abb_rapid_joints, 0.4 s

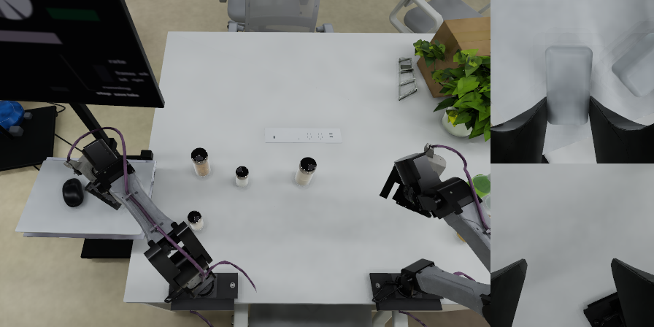R joints 25 64 64 -68 27 47, 220 -266 200, 50 -27 -82, -47 -89 0, 87. L joints 42 85 76 -54 -15 -17, 220 554 185, 15 49 -86, 90 -43 -9, 40. Camera -124 193 1064, 46 -1 -89, 0 -100 1
T_ROB_R: MoveAbsJ [25.2,63.9,64.2,-67.8,26.9,47.4], vmax, fine, tool0;
T_ROB_R: g_MoveTo 86.8;
T_ROB_L: MoveAbsJ [42.0,84.7,75.7,-53.7,-15.0,-17.1], vmax, fine, tool0;
T_ROB_L: g_MoveTo 40.1;

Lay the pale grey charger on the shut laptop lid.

T_ROB_R: g_MoveTo 86.9;
T_ROB_L: MoveAbsJ [42.4,85.7,73.2,-52.2,-12.9,-16.0], vmax, fine, tool0;
T_ROB_L: g_MoveTo 62.9;
